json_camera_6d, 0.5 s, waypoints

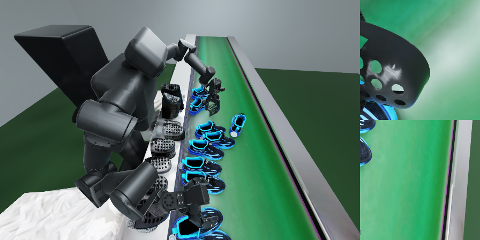R 140 328 474, 80 29 53, 13 77 -63, 108. L 265 -68 991, 3 81 58, 69 40 -60, 81. Camera 782, 0 -66 -75
{"right": {"position": [0.140, 0.328, 0.474], "rotation": [0.587, -0.571, -0.574, 0.133, 0.767, -0.628], "gripper": 0.108}, "left": {"position": [0.265, -0.068, 0.991], "rotation": [0.721, -0.417, 0.554, 0.693, 0.403, -0.598], "gripper": 0.081}}

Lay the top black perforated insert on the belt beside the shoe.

{"right": {"position": [0.140, 0.328, 0.474], "rotation": [0.587, -0.571, -0.574, 0.133, 0.767, -0.628], "gripper": 0.108}, "left": {"position": [0.327, -0.049, 1.029], "rotation": [0.619, -0.475, 0.625, 0.782, 0.299, -0.548], "gripper": 0.070}}
